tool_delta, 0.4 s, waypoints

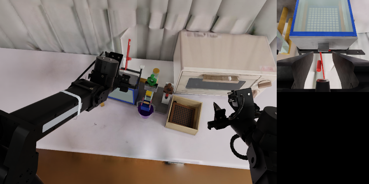R 264 571 273, -18 50 85, -98 0 -21, 48. L -70 646 420, 21 70 68, -96 0 29, 38. Camera 822, 0 87 48, 100 0 0

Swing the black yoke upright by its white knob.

R500500500500500500501 L469469509500514500487
